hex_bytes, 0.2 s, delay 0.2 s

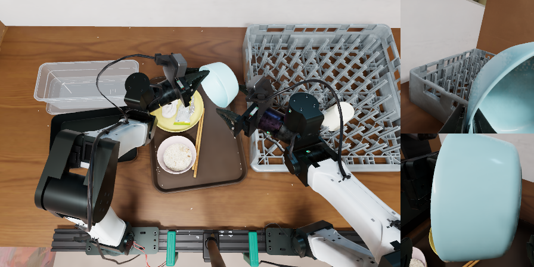R 79 565 279, -76 25 60, 64 14 75, 91. L 10 566 360, 87 -3 49, 47 -21 -86, 6. Camera 786, 0 95 32, 100 0 0

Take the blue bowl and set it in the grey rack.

7FB7F980580280B802DB0800800800800800800FFF
